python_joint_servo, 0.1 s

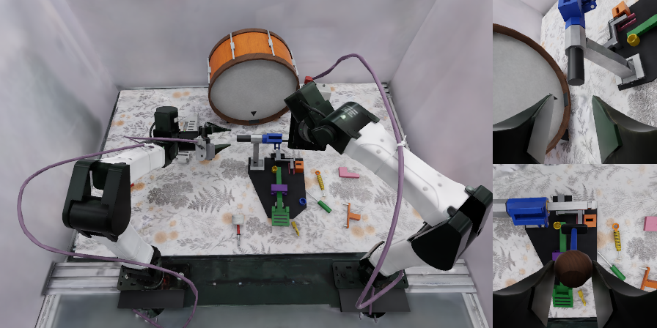R joints 39 87 88 -58 23 37, 307 -115 240, 64 1 -77, -7 -100 -6, 38. L joints -9 97 53 12 69 77, 378 96 164, 14 -97 -18, -69 4 -72, 43. Camera -126 23 853, 51 2 -86, 0 -100 -2
right.servo_j([0.684, 1.523, 1.541, -1.013, 0.402, 0.650])
right.gripper.move(0.038)
left.servo_j([-0.165, 1.688, 0.919, 0.203, 1.212, 1.348])
left.gripper.move(0.043)

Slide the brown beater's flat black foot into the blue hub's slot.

right.servo_j([0.708, 1.566, 1.578, -0.967, 0.462, 0.603])
right.gripper.move(0.000)
left.servo_j([-0.165, 1.688, 0.912, 0.192, 1.215, 1.349])
left.gripper.move(0.044)
